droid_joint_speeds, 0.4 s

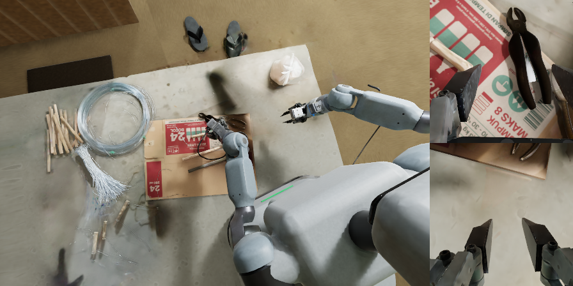R joints -62 27 -9 100 4 -10 -40, 328 -222 147, 19 48 -86, 98 -14 14, 31. L joints 66 -91 -11 -86 -41 30 -45, 472 102 90, 56 9 -82, 35 -93 14, 67. Camera 214 216 1262, 14 -7 -99, -46 -89 0

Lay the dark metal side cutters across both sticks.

[0.00, 0.00, 0.00, 0.00, 0.00, 0.00, 0.00, 0.68, -0.82, 0.02, 0.33, 0.75, -1.17, -0.24, -0.92, 0.31]
